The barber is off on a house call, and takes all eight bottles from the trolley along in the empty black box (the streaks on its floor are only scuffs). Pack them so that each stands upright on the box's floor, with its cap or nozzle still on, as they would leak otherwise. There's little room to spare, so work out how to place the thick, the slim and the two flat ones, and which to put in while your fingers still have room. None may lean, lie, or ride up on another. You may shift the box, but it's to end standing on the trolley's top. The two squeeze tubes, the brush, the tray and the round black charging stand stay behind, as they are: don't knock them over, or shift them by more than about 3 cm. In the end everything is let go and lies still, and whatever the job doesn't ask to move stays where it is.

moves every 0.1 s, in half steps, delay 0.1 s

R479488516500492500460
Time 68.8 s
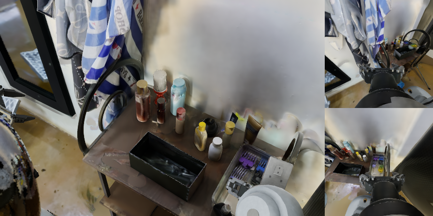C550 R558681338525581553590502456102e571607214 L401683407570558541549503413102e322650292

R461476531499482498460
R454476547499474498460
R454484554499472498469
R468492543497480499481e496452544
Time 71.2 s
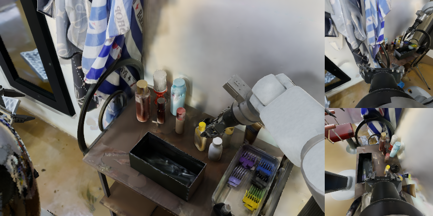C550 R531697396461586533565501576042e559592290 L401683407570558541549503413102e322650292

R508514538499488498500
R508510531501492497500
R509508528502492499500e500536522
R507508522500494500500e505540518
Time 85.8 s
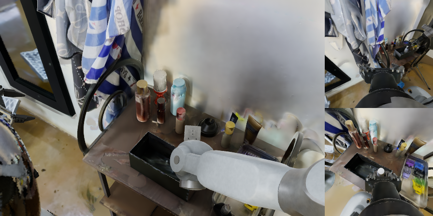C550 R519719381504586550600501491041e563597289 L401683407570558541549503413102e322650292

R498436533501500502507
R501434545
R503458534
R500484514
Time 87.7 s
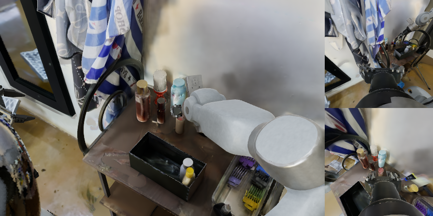C550 R516706425488576564599501517049e551599306 L401683407570558541549503413102e322650292

hold
R501522512
R497546524
R496550522e511562519
R498536518e520560508
R501516512501502502467
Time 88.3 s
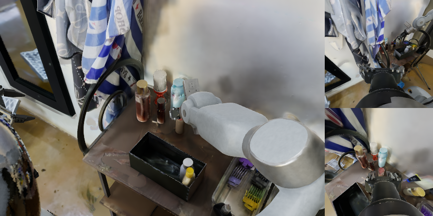C550 R515713428488577563598500518049e551605309 L401683407570558541549503413102e322650292

R504506507502502499467
R502500503502500499476e517524493
R501498502500500500487e522530490
R503478493499502503487
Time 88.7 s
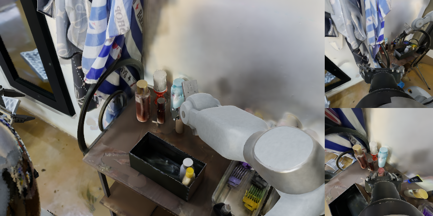C550 R515715430489576564598500518030e553610308 L401683407570558541549503413102e322650292

R504458488501502502487
R510432465503508501490
R515420440500516500490
R509420417500520500490e541454427
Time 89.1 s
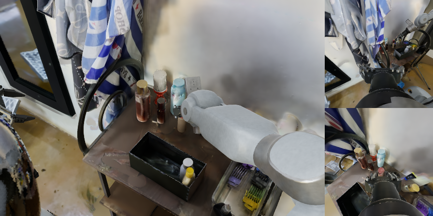C550 R517706424492577564599501512030e557607302 L401683407570558541549503413102e322650292

R504426408503522501490e537460425
R492434402501524502490
R485434402500526500490
R470432407503522501490
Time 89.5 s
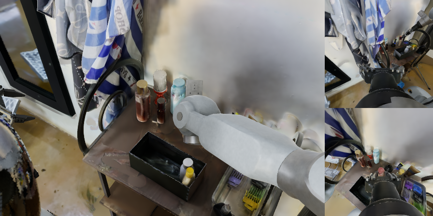C550 R520692406505577564600501492030e563597289 L401683407570558541549503413102e322650292

R460434411503520501490
R454446435502512499490
R452456457502506499490
R474476479e503504501
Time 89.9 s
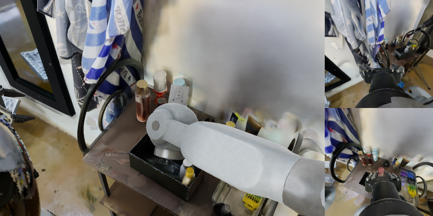C550 R514682391513576563598501479030e563590283 L401683407570558541549503413102e322650292

R489490495e510516501
hold
hold
R501496502
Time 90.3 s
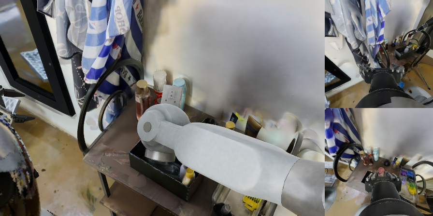C550 R510680388514576563598501478030e563590283 L401683407570558541549503413102e322650292

R501496502
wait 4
R499528498
R497556495
R492578488
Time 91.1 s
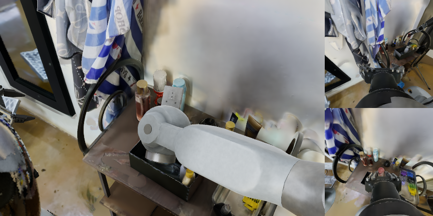C550 R511682389514575564597501477030e563592284 L401683407570558541549503413102e322650292

R492580491e510552529
R494554494e511544519
R496556493
R500562500
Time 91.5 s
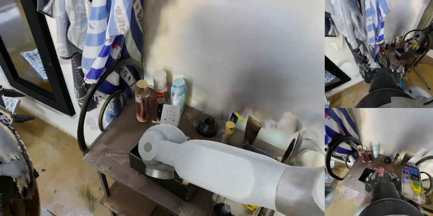C550 R510694388514576564598501478030e565600288 L401683407570558541549503413102e322650292

R502574496
R506568498
R507554500
R506546498
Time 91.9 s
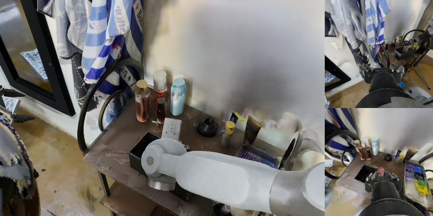C550 R511707388514576564598501478030e565606292 L401683407570558541549503413102e322650292

R503532501
R500528500
R498516501
R497510499
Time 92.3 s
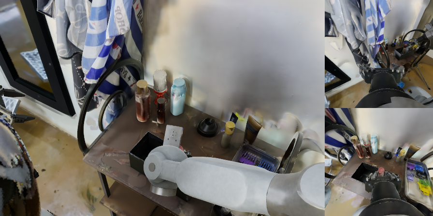C550 R512712388514576564598501478030e565610293 L401683407570558541549503413102e322650292

R498504501500500500514e504514499
R498504501500500500510e504514499
R500500500500500500507
hold
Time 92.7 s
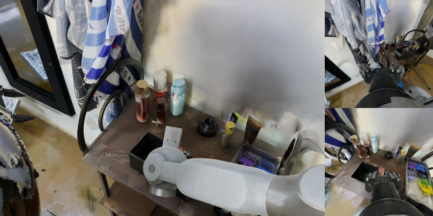C550 R512714388514576564598501478039e566612294 L401683407570558541549503413102e322650292

R498484501
R498468504
R494454521500500500508
R492454532500500500508
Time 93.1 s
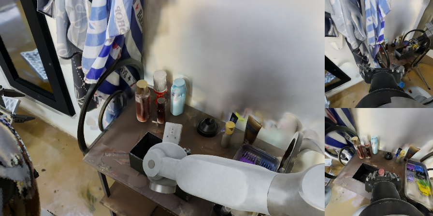C550 R511710389514577563598501478040e565610293 L401683407570558541549503413102e322650292

R495470525502500499506
R499488510
hold
hold
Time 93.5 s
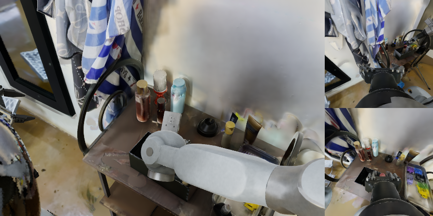C550 R511705392514576563597501478047e564608294 L401683407570558541549503413102e322650292

hold
R496500515503498501500e499508503
R488496554512492504500e501522512
R478494597522484504500e497540521
R475496625527478504500e494556531
R472502631528474503500e491568533
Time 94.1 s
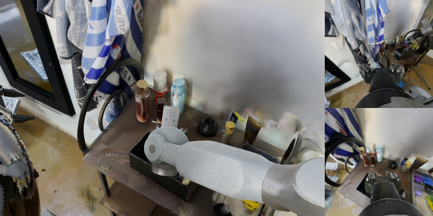C550 R507703407506568573599504488047e564613297 L401683407570558541549503413102e322650292

R478508625529474500500e488574532
R480520607524474496500e487574530
R483528583518476495500e485566524
R491530559513482494500e488554518
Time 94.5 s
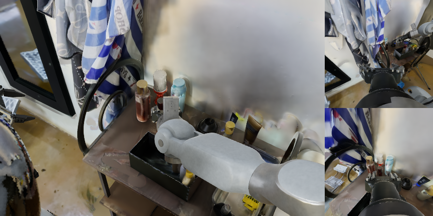C550 R501704428491554584600504508047e562625302 L401683407570558541549503413102e322650292

R498522533507490496500e492534510
R499510513e498514504
R501502504
hold
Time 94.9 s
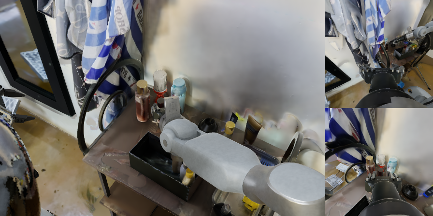C550 R499708436485549586599500517047e560633305 L401683407570558541549503413102e322650292

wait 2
R496518515
R493534533
R495536532
R501528523
